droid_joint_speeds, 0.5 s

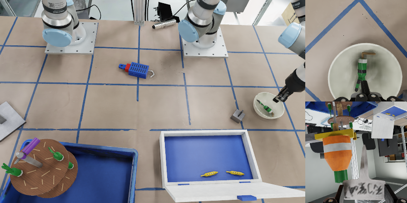R joints 5 -102 100 -12 -39 17, 358 -510 465, 73 66 -17, -65 75 11, 62. L joints -47 -100 -115 -56 89 -4, 453 603 101, 0 0 -100, 72 -69 0, 0. Camera 878 10 813, -50 6 -86, 2 100 6

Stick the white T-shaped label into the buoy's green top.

[0.06, 0.09, -0.18, 0.41, 0.20, -0.38, 0.74, 0.00, 0.00, 0.00, 0.00, 0.00, 0.00, 1.00]
